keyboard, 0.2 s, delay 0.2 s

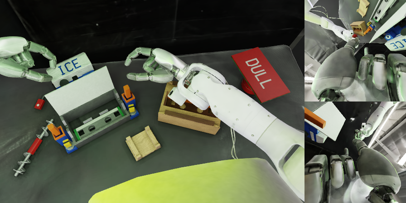R -64 574 383, -96 15 -22, 21 -9 -97, 32, tips -49 -73 199, -45 -114 199, -25 -78 96, -5 -80 91, 14 -87 81. L -258 513 335, 66 74 -16, -4 24 97, 31, tips -48 74 196, -46 114 196, -26 76 99, -5 79 94, 13 84 83. Camera 784, 0 90 44, 100 0 0

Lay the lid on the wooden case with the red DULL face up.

R> d65 f7 w17 k11 e13 j10 z2 L> z2
